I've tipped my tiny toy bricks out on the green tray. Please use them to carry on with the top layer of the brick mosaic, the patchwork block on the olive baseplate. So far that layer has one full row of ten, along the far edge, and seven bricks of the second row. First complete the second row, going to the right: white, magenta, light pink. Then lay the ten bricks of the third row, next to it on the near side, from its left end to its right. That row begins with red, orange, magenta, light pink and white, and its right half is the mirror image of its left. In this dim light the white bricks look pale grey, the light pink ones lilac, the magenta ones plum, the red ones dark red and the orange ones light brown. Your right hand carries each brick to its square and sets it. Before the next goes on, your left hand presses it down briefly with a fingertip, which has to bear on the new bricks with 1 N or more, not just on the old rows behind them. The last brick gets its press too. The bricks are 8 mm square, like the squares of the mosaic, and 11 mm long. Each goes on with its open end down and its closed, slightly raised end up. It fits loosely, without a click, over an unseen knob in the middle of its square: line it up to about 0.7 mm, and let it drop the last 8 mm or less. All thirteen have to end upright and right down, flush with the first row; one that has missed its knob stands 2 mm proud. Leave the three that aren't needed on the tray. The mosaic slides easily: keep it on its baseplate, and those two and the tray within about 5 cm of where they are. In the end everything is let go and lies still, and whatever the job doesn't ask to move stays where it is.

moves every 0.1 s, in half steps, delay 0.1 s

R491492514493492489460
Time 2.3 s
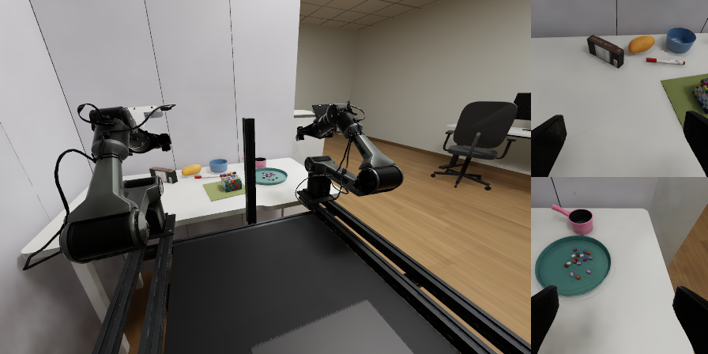C523 R550545462477552582596499528100 L406544404477550583596497529100

R483484530485484478460
R473478546481476470460
R468474554482470468460
R463478561483468469460
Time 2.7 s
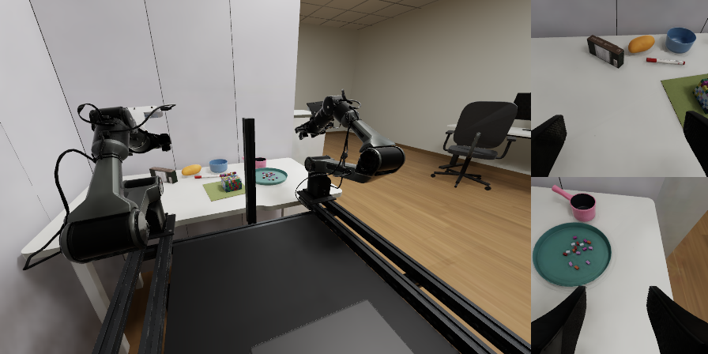C523 R547544466477564574593492536044 L406544404477550583596497529100

R462482565486470467478
R460492571486470467494
R459498573485470469500
R452508574485466471500
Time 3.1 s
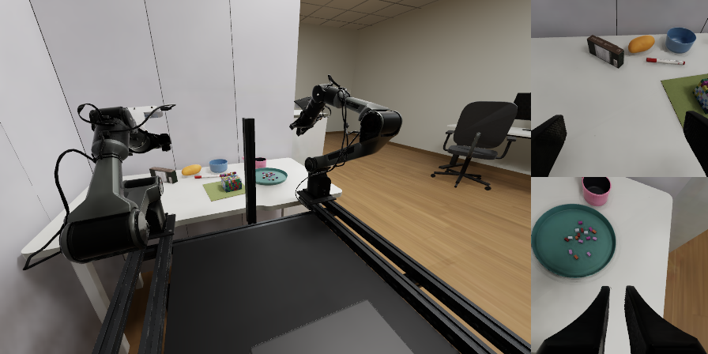C523 R542543475478575563584481551013 L406544404477550583596497529100

R449514573483466475500
R464510553491478484500
R463516551491476484500
R457524555489474483500
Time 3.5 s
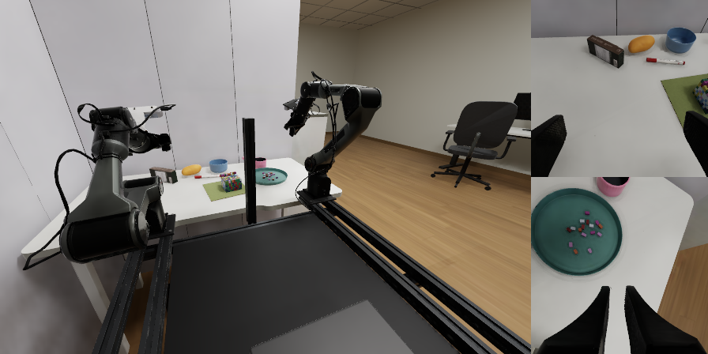C523 R535546486481585549570476567013 L406544404477550583596497529100

R461522550490476486500
R459528549490476486500
R457538550488474485500
R458534547490476486500
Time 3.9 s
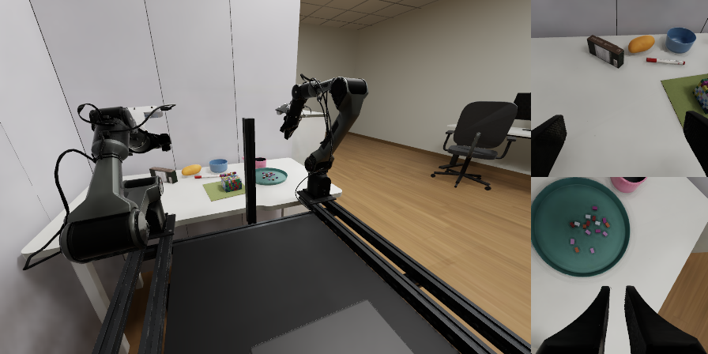C523 R529552493484591539558477578013 L406544404477550583596497529100

R458540547490474486500
R456548546490474486500
R459548543489474488500
R458554540489474488500
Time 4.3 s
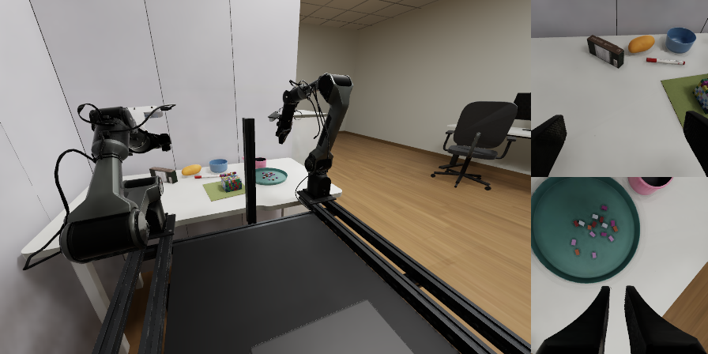C523 R523561499487595529545480587013 L406544404477550583596497529100

R458558540489474488500
R457560538489474490500
R458566534489474490500
R460570530487474489500
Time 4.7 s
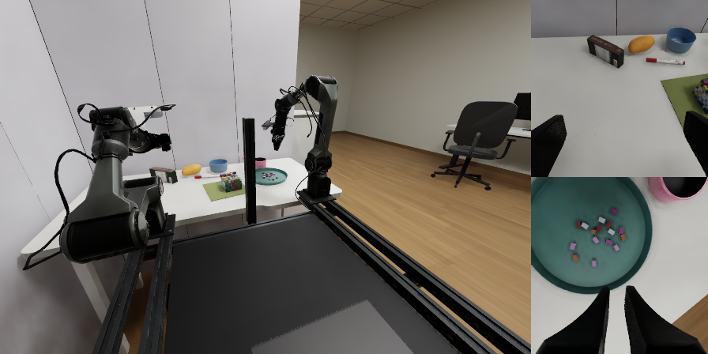C523 R517571505492598519532485594013 L406544404477550583596497529100

R460574528487474489500
R472548520492482493500
R473550516493482495500
R471558515491480495500
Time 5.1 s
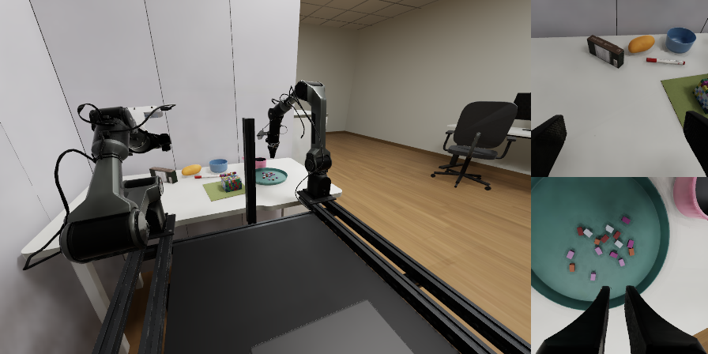C523 R513582508496599510520491597013 L406544404477550583596497529100

R469568517489476494500
R474554512491482495500
R480546508493484495500
R483540507495486496500
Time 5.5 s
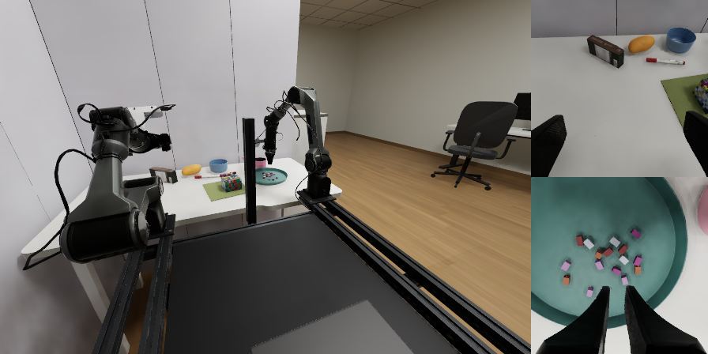C523 R509592509499600504510496599013 L406544404477550583596497529100

R483538507496488499500
R485532507496488499500
R487526506498490499500
R487522506498492499500
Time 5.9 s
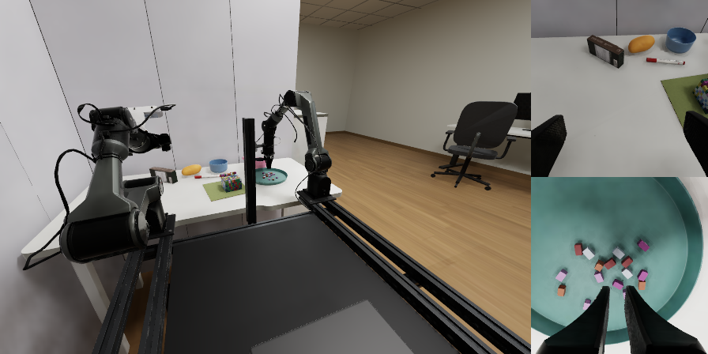C523 R508599509502600500504500600013 L406544404477550583596497529100

R488518504498492499500
R490518505498494499500
R490518505498494499500
R490518505498494499500
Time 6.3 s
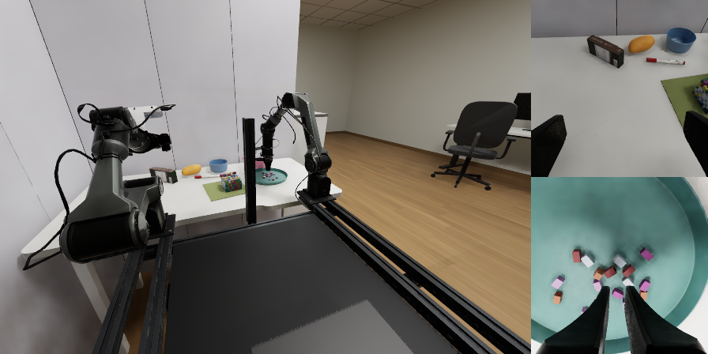C523 R507602509503600498501502600013 L406544404477550583596497529100

R492510506500448500500
R492504504499402502500
R494502504501368503500
R494502504501356503500
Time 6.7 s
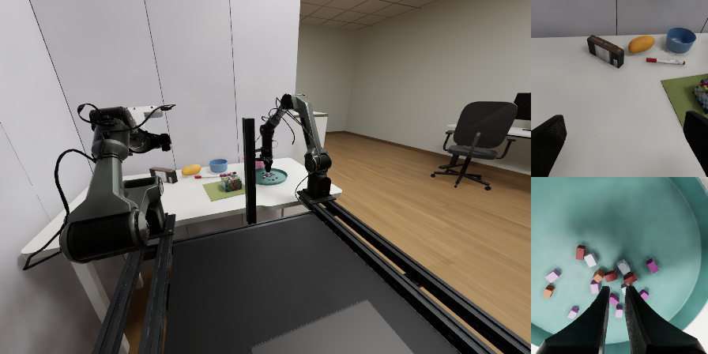C523 R506604509503600497470504595013 L406544404477550583596497529100

R495502502500402500500
R497502503500448500500
R497502503500484500500
R497500503500494500500
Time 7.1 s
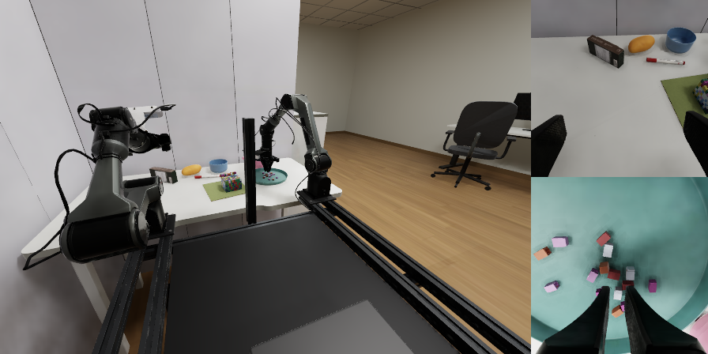C523 R507604509503600498427504569013 L406544404477550583596497529100

R497500503
R497502503
hold
hold
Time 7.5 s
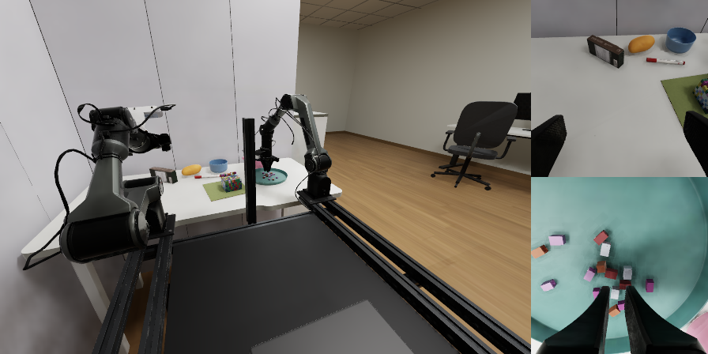C523 R506604510503600499426503568013 L406544404477550583596497529100

hold
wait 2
R490502492500494500500
R481504489499490502500
R477504486499486502500
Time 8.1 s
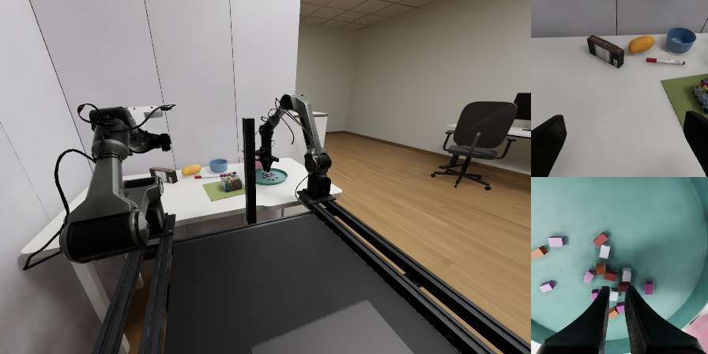C523 R505604509503600498425503566013 L406544404477550583596497529100

R479504486500488500500
R482504490500490500500
R482504490500492500500
R484504492502492501500
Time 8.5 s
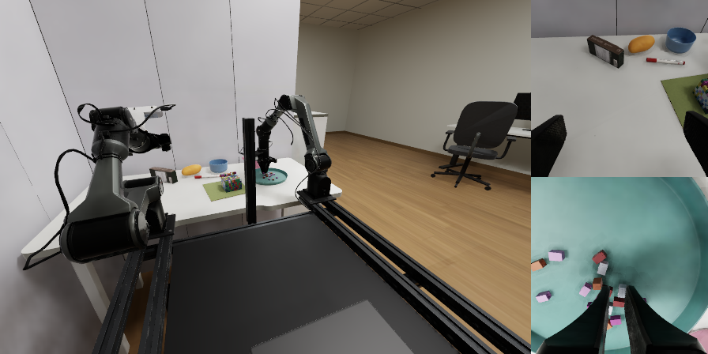C523 R502605507503600498420504560013 L406544404477550583596497529100

R486504493501492503500
R489502496501494503500
R495504496500544500500
R499504496498592499500
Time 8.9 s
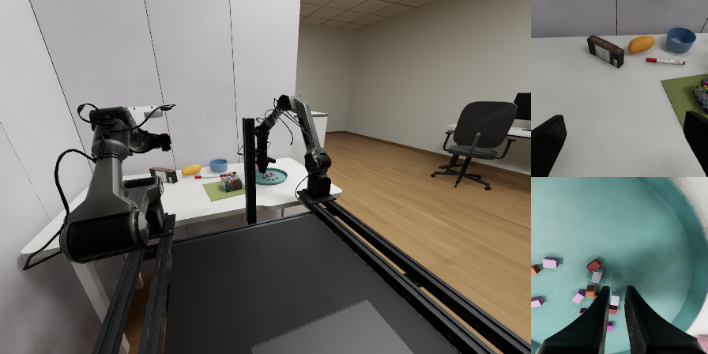C523 R500605506502600499418503557013 L406544404477550583596497529100

R501502498498630499500
R501502498498644499500
R501502498500646500500
R501500498500648500500
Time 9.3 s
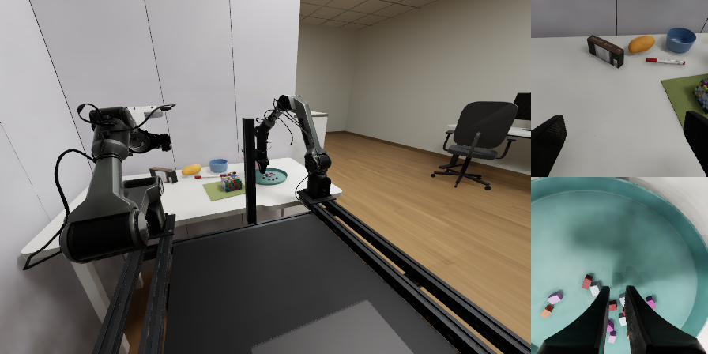C523 R499605506503600498462503593013 L406544404477550583596497529100

R503500499500646500500
R503500497499646502500
R503500497497646501500
R503500497497648501500
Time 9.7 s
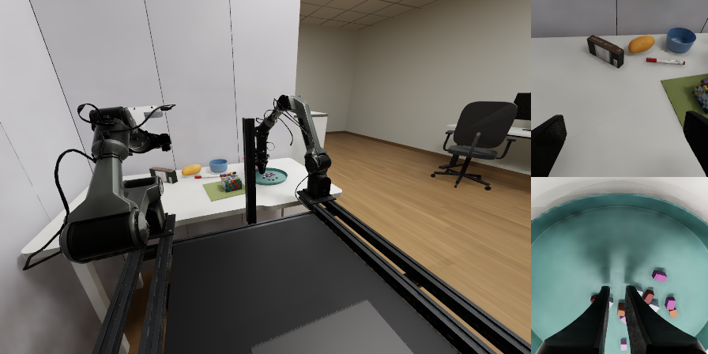C523 R498605506502600497542501591013 L406544404477550583596497529100

R503500497500648500500
R503500497500648500500
R503500497498648499500
R503500499500646500500
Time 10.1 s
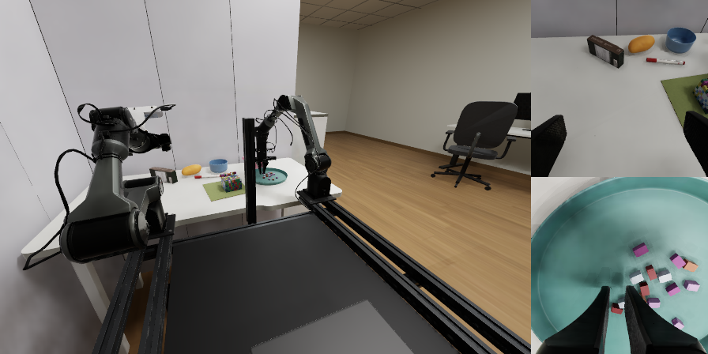C523 R498606507501600497595500531013 L406544404477550583596497529100

R503500499500646500500
R503500499500646500500
R503500499500600500500
R503500499500554500500
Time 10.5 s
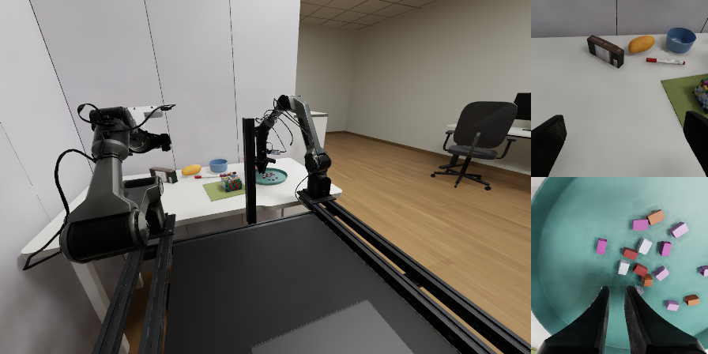C523 R499606508501600498584498445013 L406544404477550583596497529100

R503500499500518500500
hold
hold
hold
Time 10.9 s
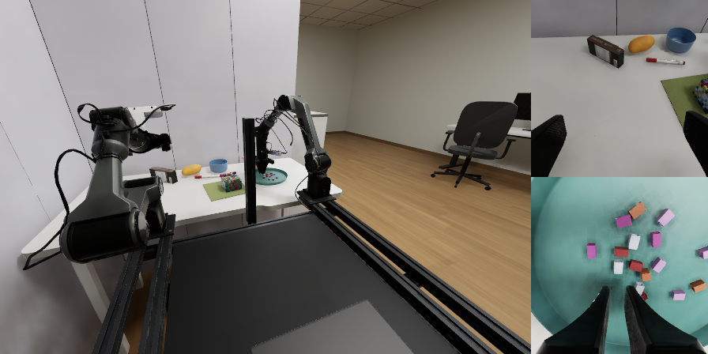C523 R499606508501600498575498434013 L406544404477550583596497529100

R502504501
R503508503
R503512503
R504518501
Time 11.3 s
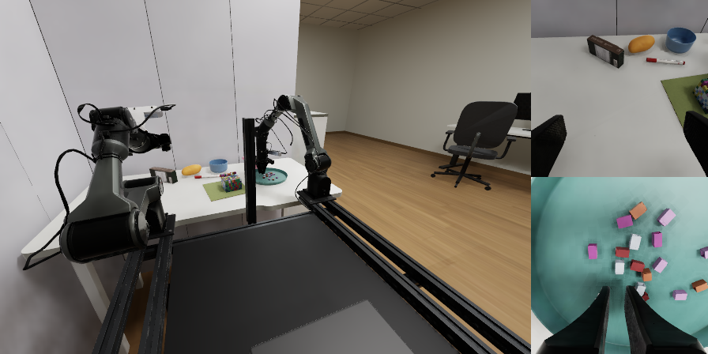C523 R499606508500600498575499433013 L406544404477550583596497529100

R504522499
R506524500
R507518498
R507514498
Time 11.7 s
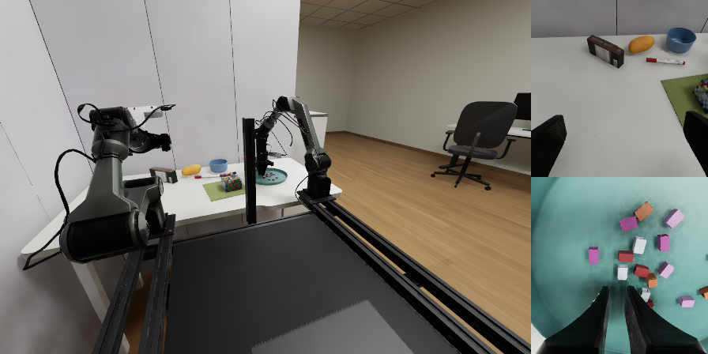C523 R498608508500600499575499434013 L406544404477550583596497529100

R507510498
R507506498
R507504498
R510504501
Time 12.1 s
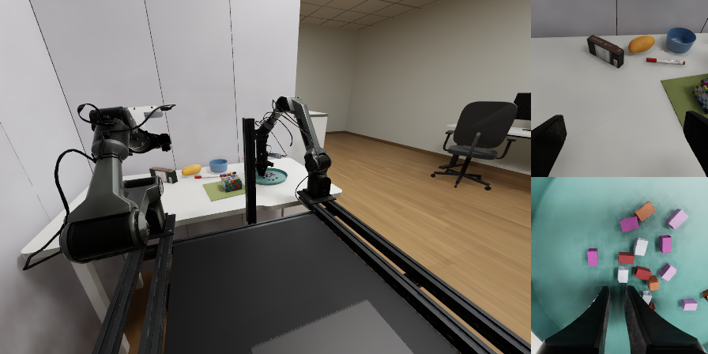C523 R498609508500600499575499434013 L406544404477550583596497529100

R511504504
R511502504
R513502507
R512502508
R512502508
R510502508
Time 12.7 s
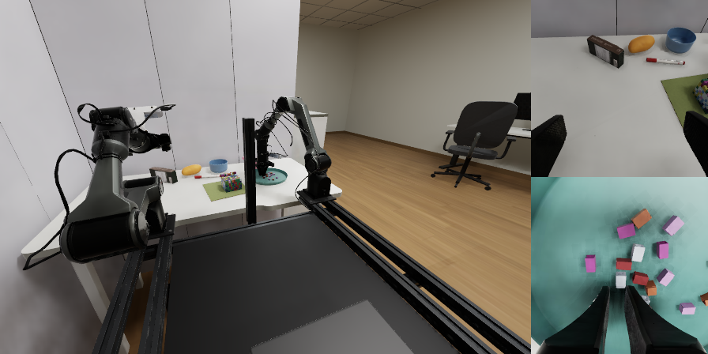C523 R499610509500600498574499433013 L406544404477550583596497529100

R506500506
R504500506
R503500503
R502500505
R502500505
R502500505
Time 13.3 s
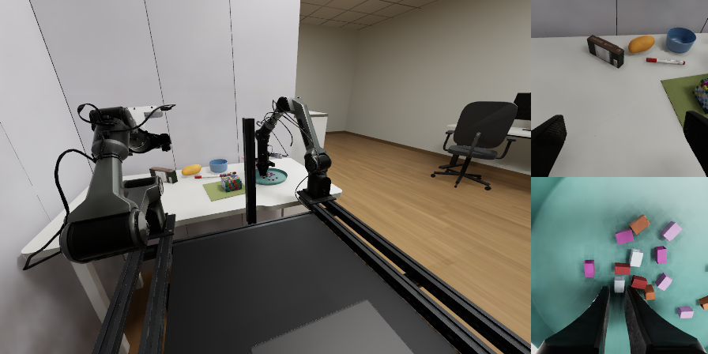C523 R500610509500600498574499433013 L406544404477550583596497529100

hold
hold
hold
hold
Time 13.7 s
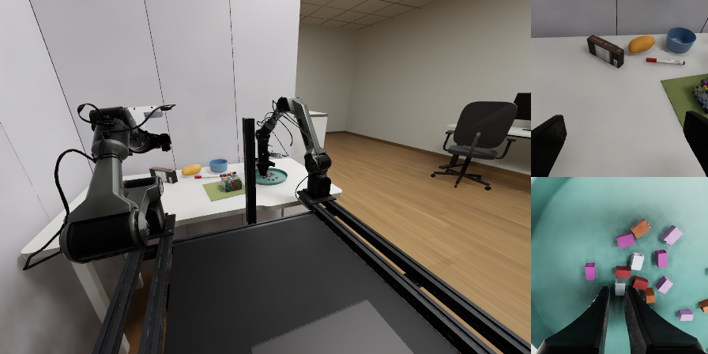C523 R500610510500600498574499433013 L406544404477550583596497529100

hold
hold
R500500500500498500494
R500500500500498500494
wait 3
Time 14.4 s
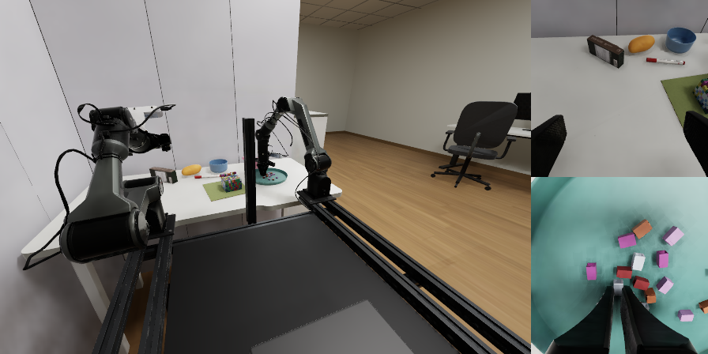C523 R500610510500600498575499434006 L406544404477550583596497529100

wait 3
R501480498
R501460498
R481464481498486499500
R465472466498472499500
R467484467498474499500
R467488463500474500500
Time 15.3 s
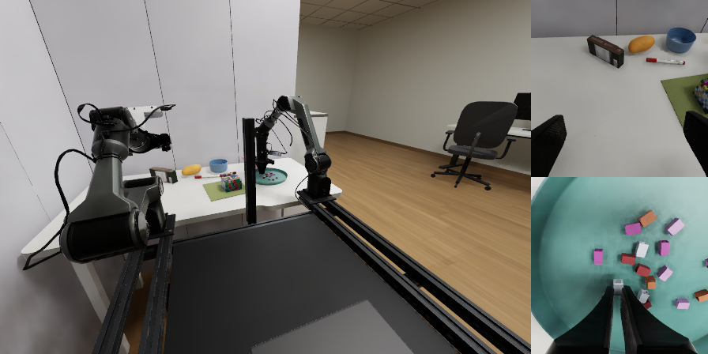C523 R498607508500600498580499440006 L406544404477550583596497529100

R470490466500476500500
R470490466500474500500
R475492468500478500500
R486492478500440500500
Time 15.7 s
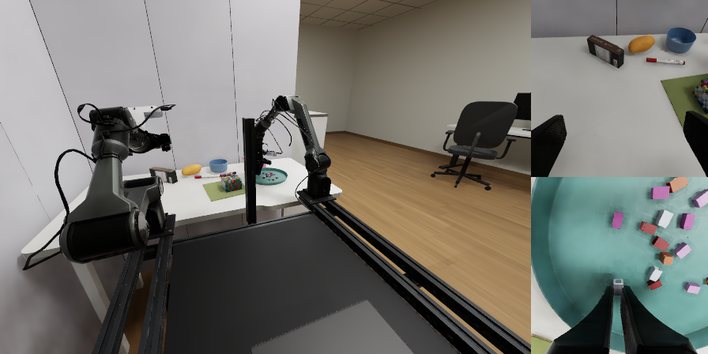C523 R492606504500600498587499451006 L406544404477550583596497529100

R495492485501400498500
R499492491501370498500
R501492492501358498500
R501492492501356498500
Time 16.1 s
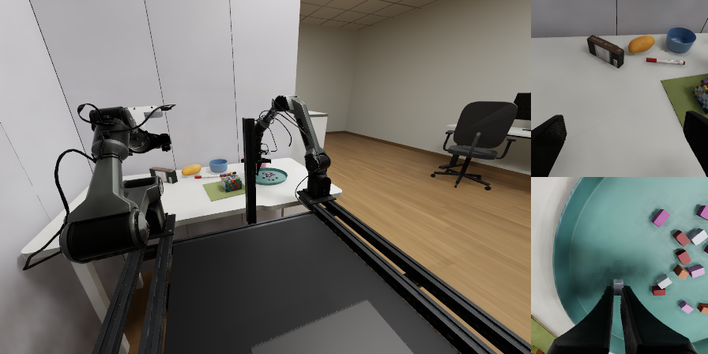C523 R491606503500600498600500491006 L406544404477550583596497529100

R501492490501354498500
R503500491501402498500
R503506491499448497500
R503510492498482499500
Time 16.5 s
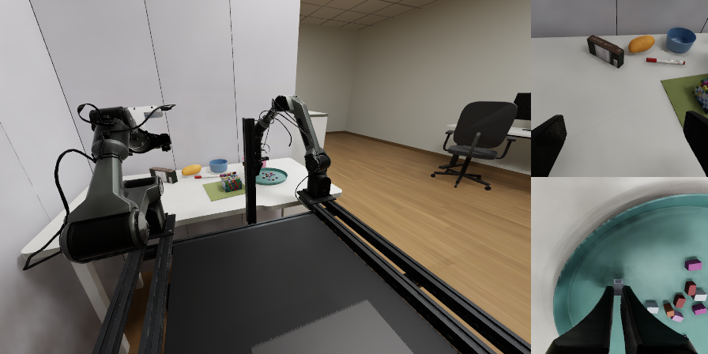C523 R490606502501600498578501563006 L406544404477550583596497529100

R503514492498494499500
R503520492
R501516492
R501514492
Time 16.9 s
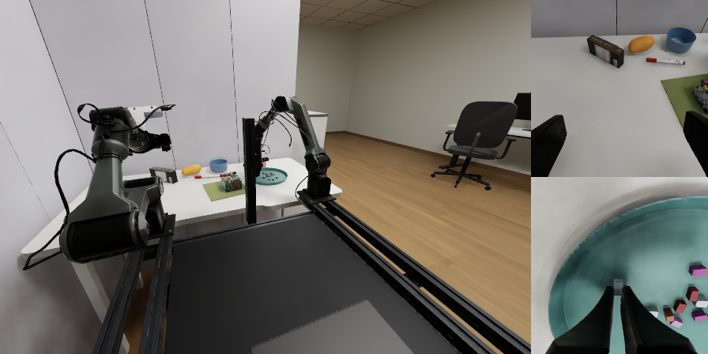C523 R491608501502600497573501568006 L406544404477550583596497529100

R502512494
R502510494
R502506494
R501504492
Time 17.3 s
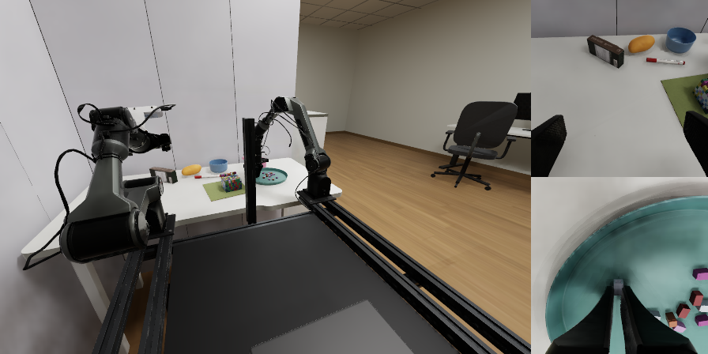C523 R491609501502600497573501568006 L406544404477550583596497529100

R501504492
R503504492
R502504494
hold
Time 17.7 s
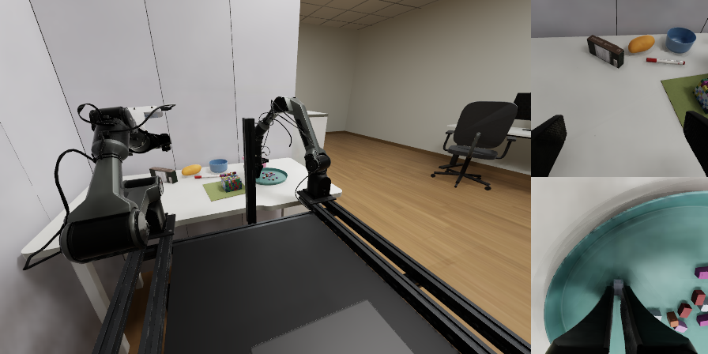C523 R491610501502600497573501568006 L406544404477550583596497529100

hold
hold
R498500499500500500508
R498500499500500500508
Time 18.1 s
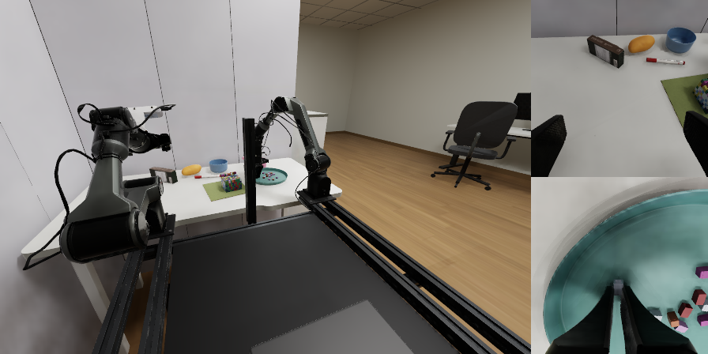C523 R491610501502600497573501568008 L406544404477550583596497529100

R498498499500500500505
hold
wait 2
R500498500511500510500
R500494500520500522500
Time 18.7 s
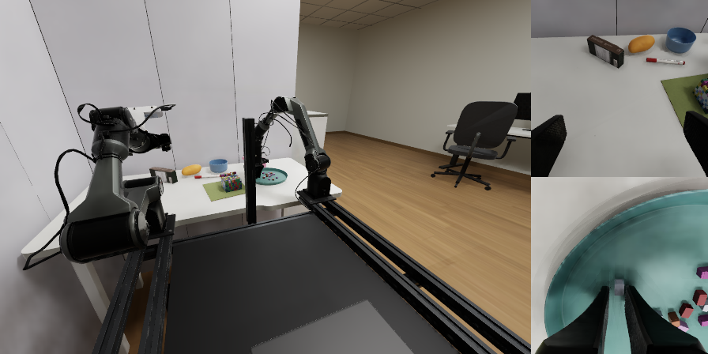C523 R491610500501600497573501568014 L406544404477550583596497529100

R499492502527500531500
R498490506530502534500
R497488509534502535500
R496488511534502535500
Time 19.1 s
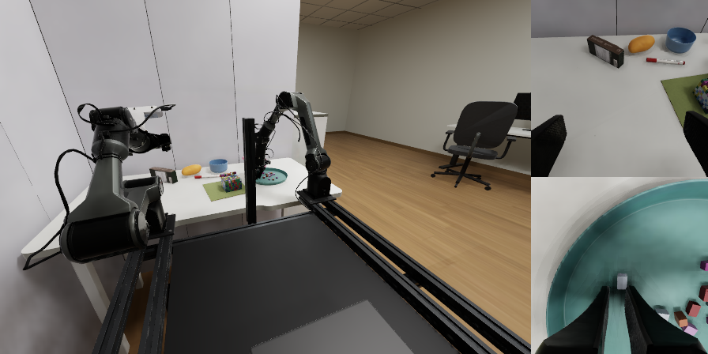C523 R491610499487599510572503569014 L406544404477550583596497529100

R498488512537502534500
R497486514537502534500
R497486514539502535500
R498486512539502533500
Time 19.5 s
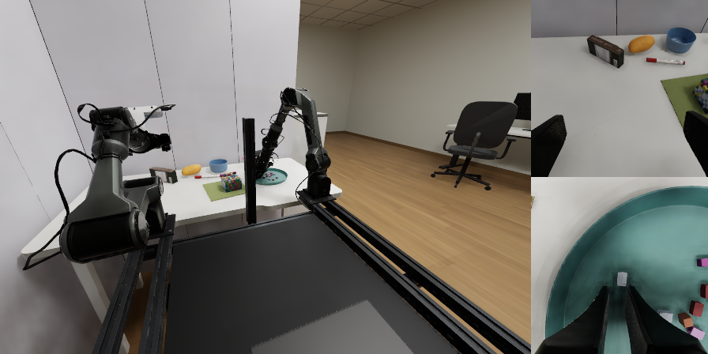C523 R491609498469591528572503569014 L406544404477550583596497529100

R498488512540502531500
R498488512541502529500
R498490512529500521500
R497492509516500510500
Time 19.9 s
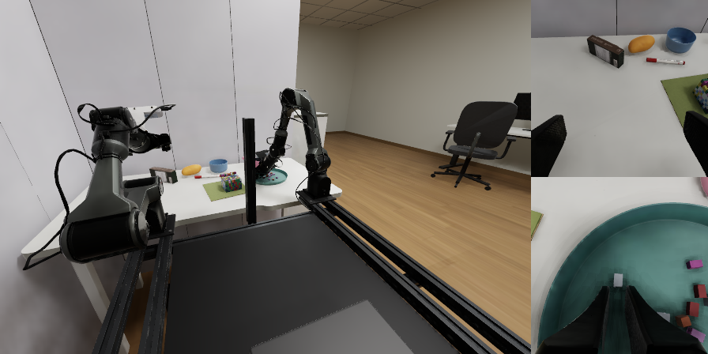C523 R492608499455577545573502569014 L406544404477550583596497529100

R495494507507500505500
R499498504
hold
hold
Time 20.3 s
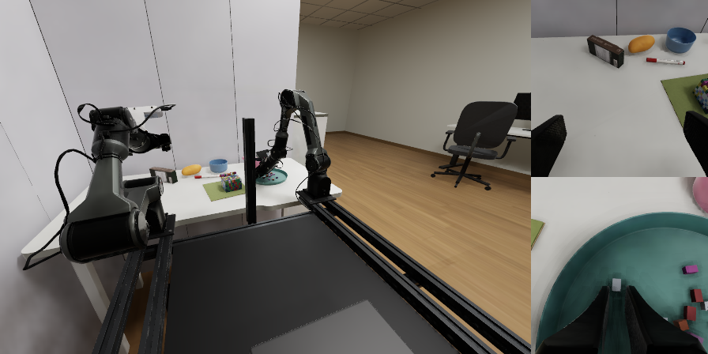C523 R491608500453574549573501568014 L406544404477550583596497529100

hold
hold
R500502500
R499504497
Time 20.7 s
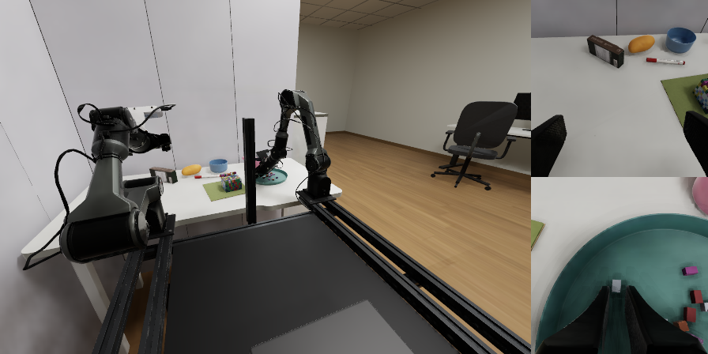C523 R491608500453573549573501569014 L406544404477550583596497529100

R499506497
R499506497
R498508499
R498508499
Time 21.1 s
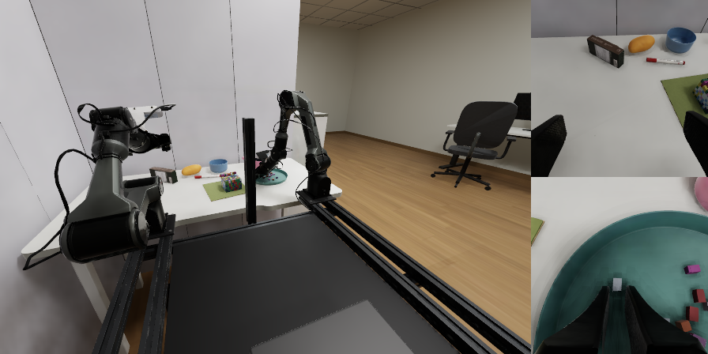C523 R491609500453573549573501569014 L406544404477550583596497529100

R498504499
hold
hold
hold
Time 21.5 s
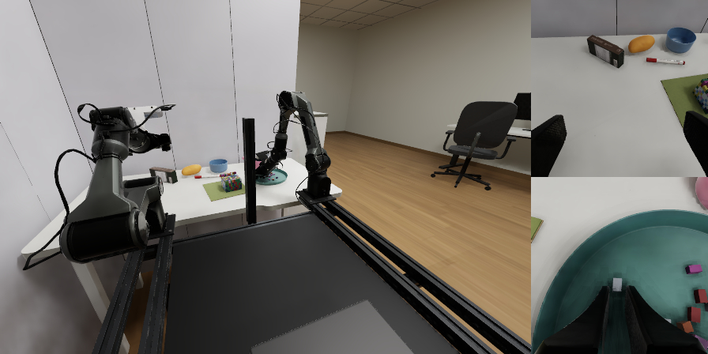C523 R491609500453573549573501569014 L406544404477550583596497529100

hold
R498504499
R498504499
R500504500
R501504498
R501504498
R501504498
R501504498
R501504498
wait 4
R501504498
R501506498
R501504498
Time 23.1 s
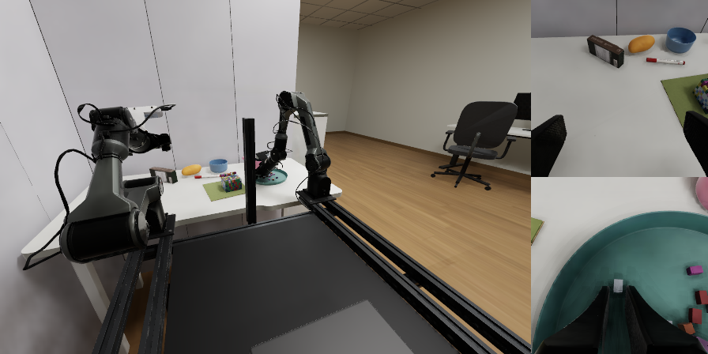C523 R491609500452572550573501569014 L406544404477550583596497529100

R503504499
R503504499
R503504499
R503504499
R503504499
R503504499
R503504499
R503504499498500499493
R503504499498500499493
